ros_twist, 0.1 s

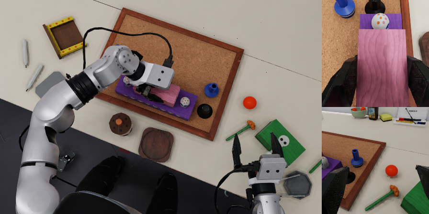R 308 -222 149, 90 39 -21, 40 -92 -1, 81. L 351 26 89, 1 -65 -76, -100 -1 0, 50. Camera 147 -46 849, 21 8 -97, 37 -93 0

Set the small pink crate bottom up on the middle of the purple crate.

right_twist: {linear: {x: 0.000, y: 0.000, z: 0.000}, angular: {x: 0.00, y: 0.00, z: 0.00}}
right_gripper: {position: 0.082}
left_twist: {linear: {x: 0.000, y: 0.000, z: 0.000}, angular: {x: 0.00, y: 0.00, z: 0.00}}
left_gripper: {position: 0.010}
